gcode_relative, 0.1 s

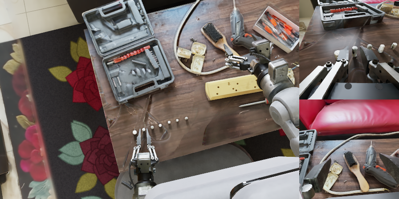R 419 -216 194, 80 11 -59, 14 -99 0, 88. L 222 120 24, 92 -16 -35, -17 -98 0, 21. Camera 150 118 1274, 14 -3 -99, -22 -98 0

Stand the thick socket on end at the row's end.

T2 G91 G1 X-3.2 Y2.5 Z19.8 A0.1 B0.8 C-1.3 S61.0
